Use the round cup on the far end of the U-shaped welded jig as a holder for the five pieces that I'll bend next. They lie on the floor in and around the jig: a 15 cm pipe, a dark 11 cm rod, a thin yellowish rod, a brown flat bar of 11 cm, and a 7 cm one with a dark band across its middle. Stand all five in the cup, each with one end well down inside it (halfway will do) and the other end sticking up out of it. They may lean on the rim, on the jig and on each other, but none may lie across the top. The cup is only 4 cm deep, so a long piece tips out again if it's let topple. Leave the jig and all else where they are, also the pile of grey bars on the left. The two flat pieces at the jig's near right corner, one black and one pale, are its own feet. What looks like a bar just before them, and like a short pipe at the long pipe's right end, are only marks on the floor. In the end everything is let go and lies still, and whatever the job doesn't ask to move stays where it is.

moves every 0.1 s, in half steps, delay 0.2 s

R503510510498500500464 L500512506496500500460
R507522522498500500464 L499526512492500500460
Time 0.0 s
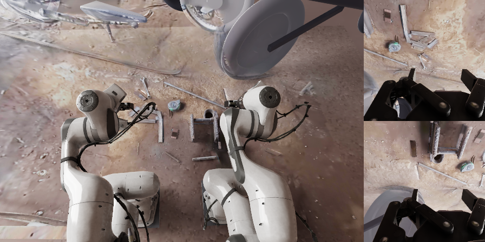C562 R570707384499588547400499498089e559664235 L431709381500589546400502496089e450663232

R516540543496500500467 L499548522486500501460
R523556559494500500477 L498566532482502501460
R527564566492500500487 L498574538480502501460
R530570570490498497500 L500580540478502501470
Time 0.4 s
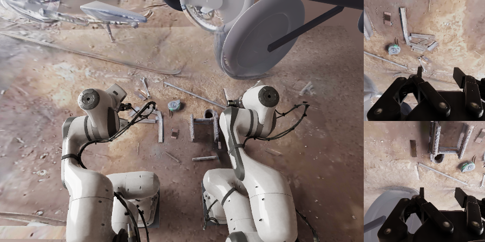C562 R570710387499588547400499499061e559661237 L431713381500590543400502496059e450660235

R530572574490496497500 L500582542476504503481
R532570576490496497500 L502582544474504503491
R527552564492496498500 L502560538480504503500
R527552564492496496500 L502560538480504503500
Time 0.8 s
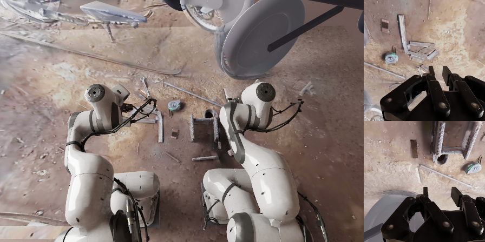C562 R573721395499590544400498500053e560652249 L430726385500594533400502496024e449651246

R527554564492496496500 L502564536478504503500
R528562568492496496500 L502574536476504503500
R525550557492496498500 L500560532480504503500
R527558556492496498500 L500564530480504503500
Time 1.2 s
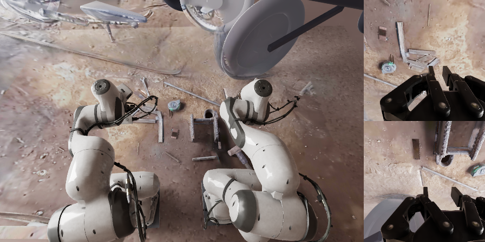C562 R577731402499592540400499500053e561644262 L430736388500598522400501497024e447644259

R527564556492496498500 L501570526478504503500
R529574558492496498500 L503578522476506503500
R523560549492496498500 L503564522480504503500
R524566545492496500500 L503568518480504503500
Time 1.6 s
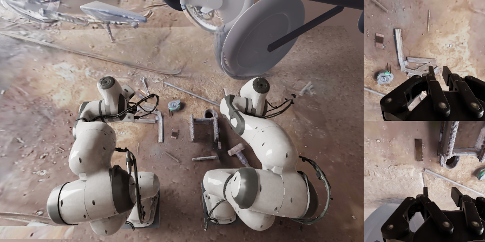C562 R580740408500593537400500500053e563640275 L430747390500599511400501497024e446639273

R522570541492496500500 L503572514478504501500
R524580539492498500500 L504580508476504501500
R520566535494498500500 L504564508480504501500
R520570529494498500500 L504566504480504501500
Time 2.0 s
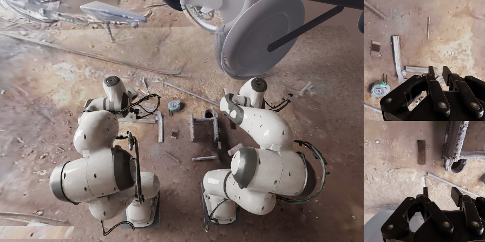C562 R583751412500595532400500499053e564638288 L430759391500600500400500498024e445637286

R521574523494496500500 L506570500480504501500
R523584519494496500500 L506578494478506501500
R521568517 L506564498482504501500
R521572513494498498500 L506566494482504499500
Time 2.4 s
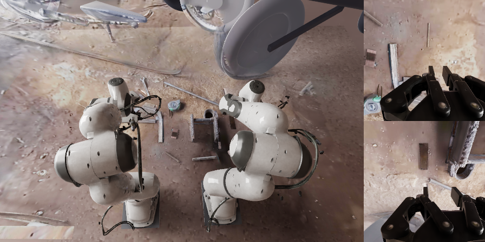C562 R585761413500596529400500499053e564637299 L430768389500600490400500499024e445637297

R520576509494498498500 L509570490480504499500
R522584503494498498500 L509576484478504499500
R520570505 L511562489482504499500
R520574501494498498500 L511566487482504499500
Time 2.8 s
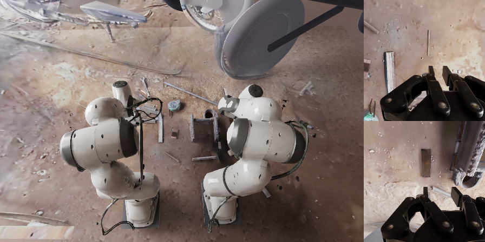C562 R587773413500597525400500499053e564638310 L431779386500598480400500500024e445639308

R520576497494498498500 L513568483482504497500
R520584495494498498500 L513576477480504497500
R516568499496496498500 L513562485484504497500
R516566499496496498500 L513560489486504497500
